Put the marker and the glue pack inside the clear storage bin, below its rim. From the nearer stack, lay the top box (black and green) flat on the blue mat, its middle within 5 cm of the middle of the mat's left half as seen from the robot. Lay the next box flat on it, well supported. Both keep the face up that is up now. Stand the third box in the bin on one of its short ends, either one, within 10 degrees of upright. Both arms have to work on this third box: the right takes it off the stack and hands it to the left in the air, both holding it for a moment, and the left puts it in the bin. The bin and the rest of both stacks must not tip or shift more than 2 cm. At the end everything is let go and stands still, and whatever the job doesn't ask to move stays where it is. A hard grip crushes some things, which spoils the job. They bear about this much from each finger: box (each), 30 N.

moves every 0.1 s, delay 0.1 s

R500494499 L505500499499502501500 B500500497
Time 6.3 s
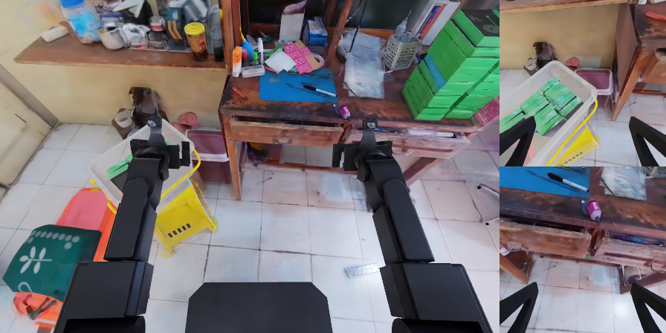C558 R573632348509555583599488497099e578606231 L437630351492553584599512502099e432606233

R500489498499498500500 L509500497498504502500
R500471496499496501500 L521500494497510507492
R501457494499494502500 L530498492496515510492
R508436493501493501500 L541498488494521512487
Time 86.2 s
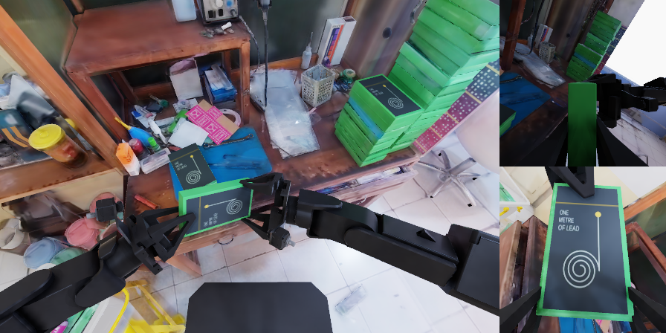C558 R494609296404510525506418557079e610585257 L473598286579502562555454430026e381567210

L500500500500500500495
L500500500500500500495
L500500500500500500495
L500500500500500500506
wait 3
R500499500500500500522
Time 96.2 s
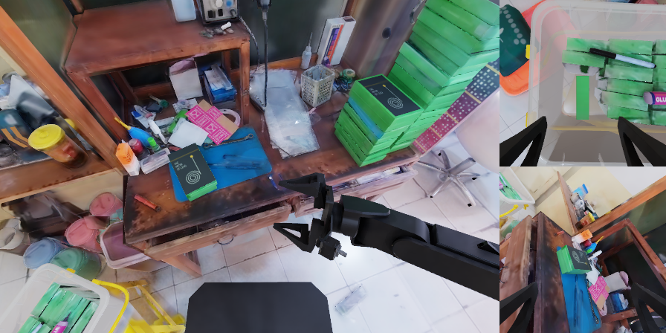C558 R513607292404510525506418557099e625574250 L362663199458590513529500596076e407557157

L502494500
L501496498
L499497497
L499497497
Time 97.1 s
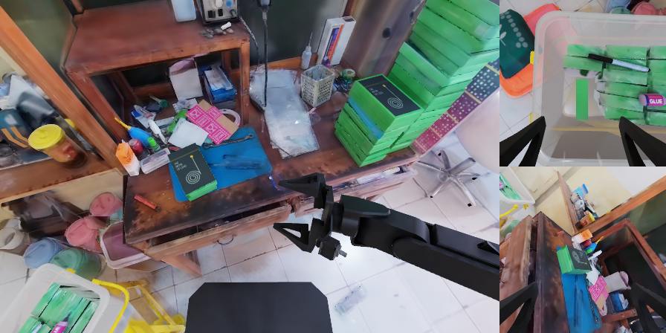C558 R513607292404510525506418557099e625574250 L362661199457590513529500596078e407556156

hold
hold
hold
hold
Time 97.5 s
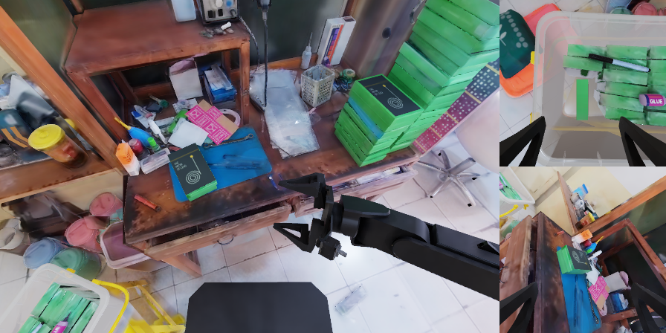C558 R513607292404510525506418557099e625574250 L362661199457590513529500596078e407556156

hold
hold
hold
hold
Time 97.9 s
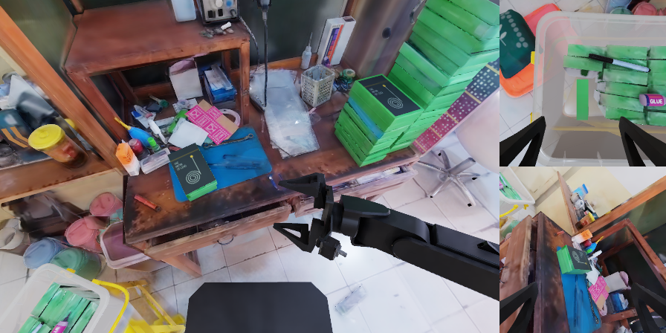C558 R513607292404510525506418557099e625574250 L362661199457590513529500596078e407556156

hold
hold
hold
hold
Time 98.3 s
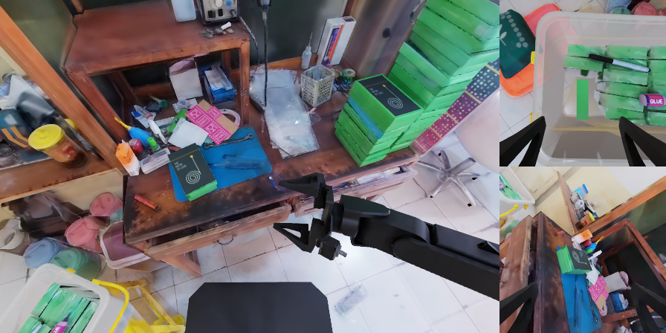C558 R513607292404510525506418557099e625574250 L362661199457590513529500596078e407556156

done
